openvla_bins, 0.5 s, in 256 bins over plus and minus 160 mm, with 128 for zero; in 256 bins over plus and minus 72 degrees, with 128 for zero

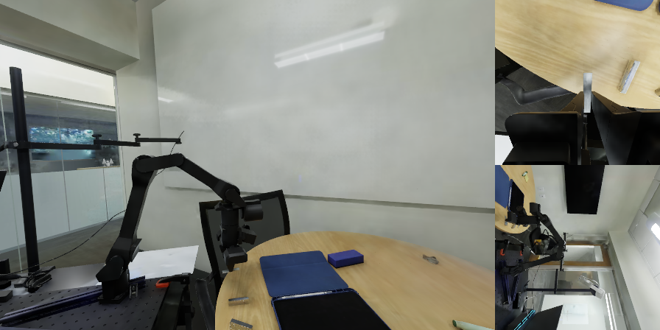R -56 327 634, 0 100 6, 29 6 -95, 7. Camera 436, -4 -100 -7

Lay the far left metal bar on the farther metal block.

144 143 93 128 144 129 0
